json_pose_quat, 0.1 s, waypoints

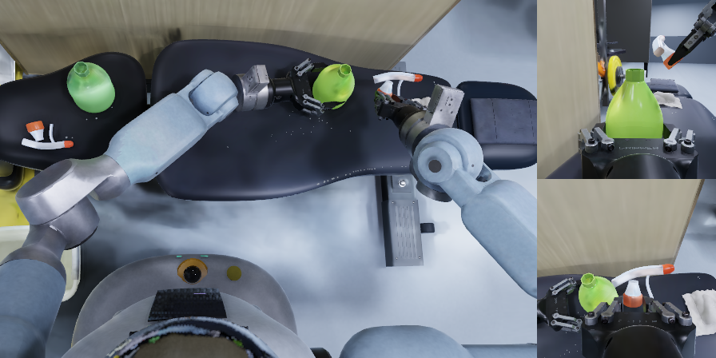R 477 -391 146, 64 -4 -77, -14 -99 -6, 30. L 535 -327 50, 20 -96 -21, -98 -20 0, 80. Camera 140 0 986, 19 -17 -97, -3 -99 16
{"right": {"position": [0.477, -0.391, 0.146], "rotation": [0.007, -0.937, 0.076, -0.341], "gripper": 0.030}, "left": {"position": [0.535, -0.327, 0.050], "rotation": [0.396, 0.603, -0.491, 0.488], "gripper": 0.080}}

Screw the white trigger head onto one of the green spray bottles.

{"right": {"position": [0.478, -0.387, 0.153], "rotation": [0.039, -0.918, -0.022, -0.393], "gripper": 0.000}, "left": {"position": [0.534, -0.327, 0.050], "rotation": [0.398, 0.601, -0.493, 0.486], "gripper": 0.039}}
